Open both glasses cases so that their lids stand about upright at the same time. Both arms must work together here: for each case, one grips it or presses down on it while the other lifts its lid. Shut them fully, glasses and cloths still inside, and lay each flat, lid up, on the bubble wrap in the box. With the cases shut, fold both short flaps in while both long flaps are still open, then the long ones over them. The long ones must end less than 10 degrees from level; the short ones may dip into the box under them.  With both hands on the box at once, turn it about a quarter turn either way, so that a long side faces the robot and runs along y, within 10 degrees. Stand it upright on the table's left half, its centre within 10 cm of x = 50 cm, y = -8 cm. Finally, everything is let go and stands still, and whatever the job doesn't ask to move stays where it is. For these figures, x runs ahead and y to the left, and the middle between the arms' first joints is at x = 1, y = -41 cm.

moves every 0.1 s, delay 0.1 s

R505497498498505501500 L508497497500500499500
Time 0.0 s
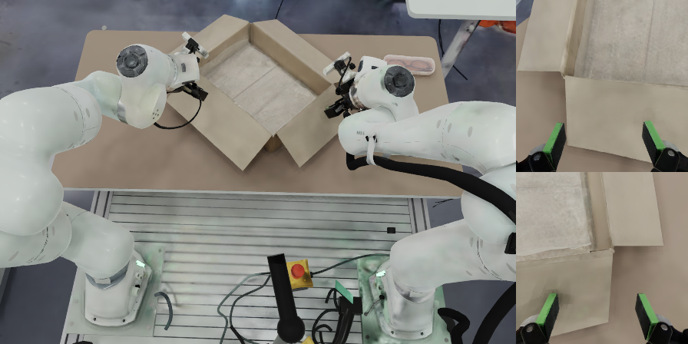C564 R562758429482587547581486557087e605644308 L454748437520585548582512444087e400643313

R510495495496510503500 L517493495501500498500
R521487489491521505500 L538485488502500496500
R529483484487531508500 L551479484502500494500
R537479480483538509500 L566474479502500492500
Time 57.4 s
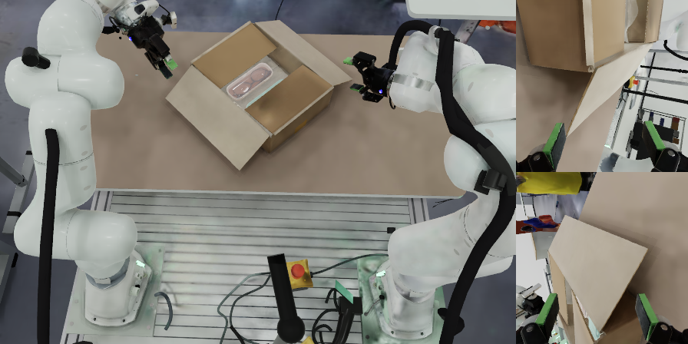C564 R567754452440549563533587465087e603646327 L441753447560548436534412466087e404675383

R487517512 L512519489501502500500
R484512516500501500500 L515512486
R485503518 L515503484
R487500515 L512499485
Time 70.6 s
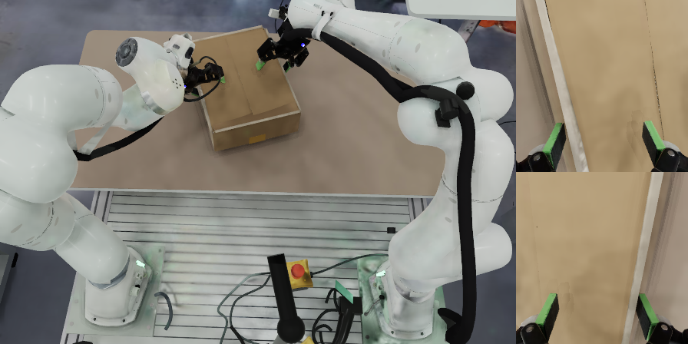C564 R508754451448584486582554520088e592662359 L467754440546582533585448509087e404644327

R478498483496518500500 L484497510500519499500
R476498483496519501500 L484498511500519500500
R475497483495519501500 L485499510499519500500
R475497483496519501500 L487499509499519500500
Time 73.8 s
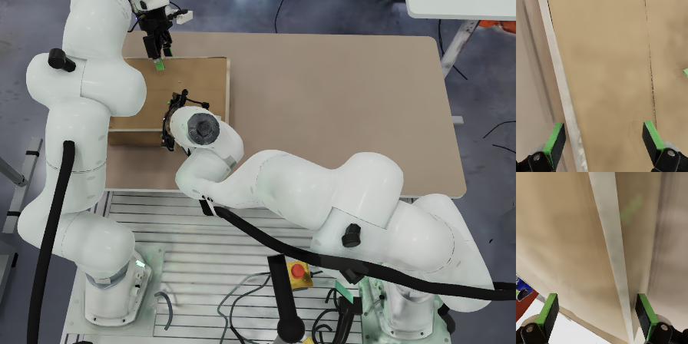C564 R436756413460574554476548416088e544672310 L433755457521581446489447416087e416672379

R516476488 L488479512
R522471493 L485472508
R524470496 L484472505
R517478497 L488482503
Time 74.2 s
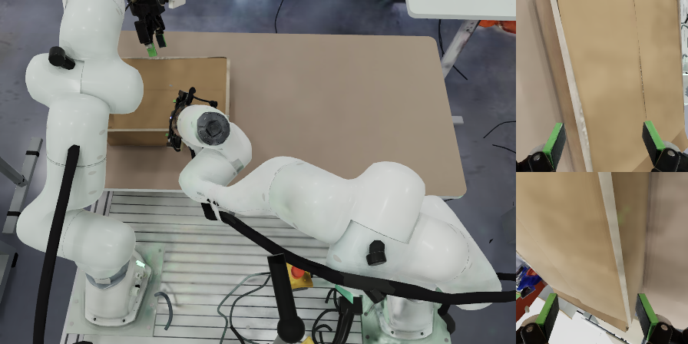C564 R443746408460574554475548416088e550666303 L428744462522581446489447416087e413677383

R510487497 L492489502
R503496500e500502492 L496498501
Re497503494 L497501501
L498502501
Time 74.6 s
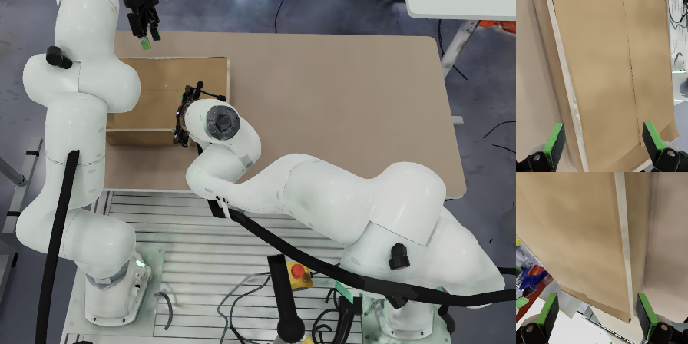C564 R447741407460574554475548416088e555662301 L426740462522581446489447416087e411678384

L498502501
R500498501 L498502501
L498502501
hold
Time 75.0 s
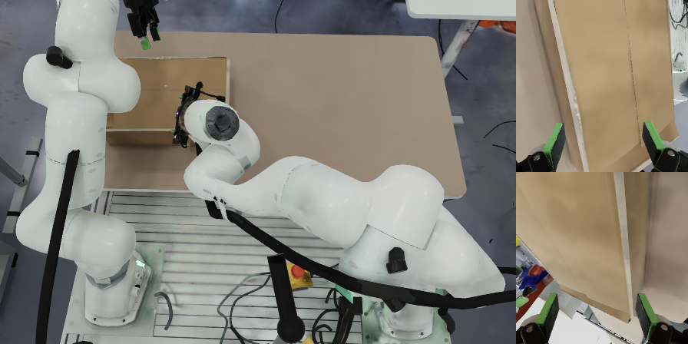C564 R447741408460574554476548416088e554663300 L425740462521581446489447416087e411678384

hold
hold
hold
hold
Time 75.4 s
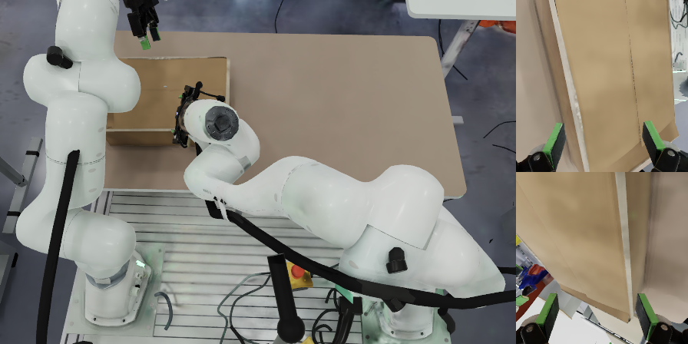C564 R447741408460574554476549416088e554663300 L425740463521581446489447416087e411678385

hold
hold
hold
hold
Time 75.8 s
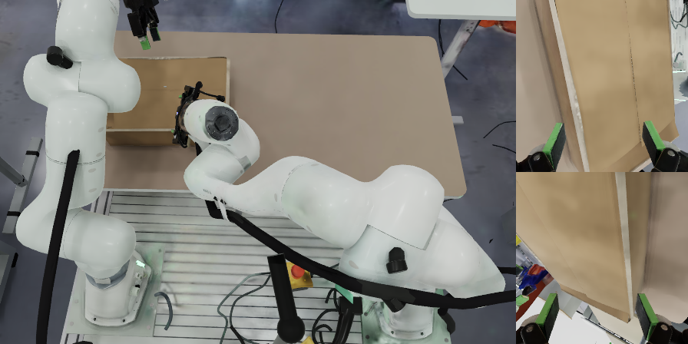C564 R447741407460574554476549416088e554663300 L425740463521581446489447416087e411678385

hold
hold
hold
hold
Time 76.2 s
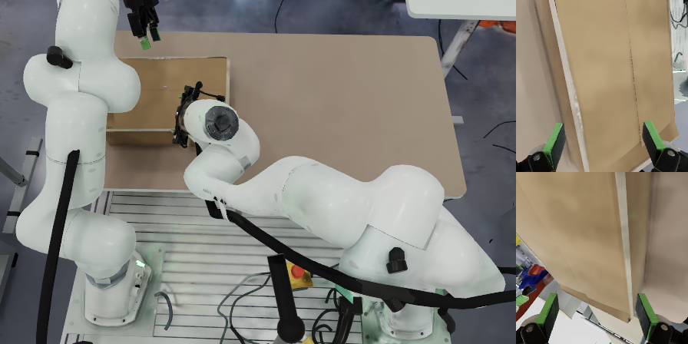C564 R447741407460574554476549416088e554663300 L425740463521581446489447416087e411678385

hold
hold
hold
hold
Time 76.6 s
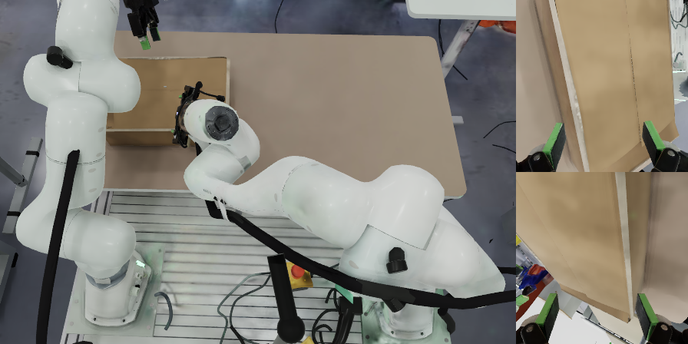C564 R447741407460574554476549416088e554663300 L425740463521581446489447416087e411678385

done
